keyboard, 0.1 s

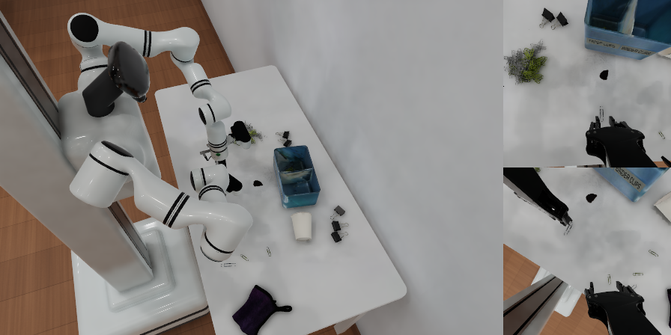R -122 1025 474, -4 100 3, 81 5 -59, 62. L -101 1023 677, 2 100 -3, 34 -4 -94, 28. Camera 1088, 0 82 58, 100 0 0

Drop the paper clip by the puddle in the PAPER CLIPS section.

R> a1 s2 q1 L> a2 f1 i1 j1 x1
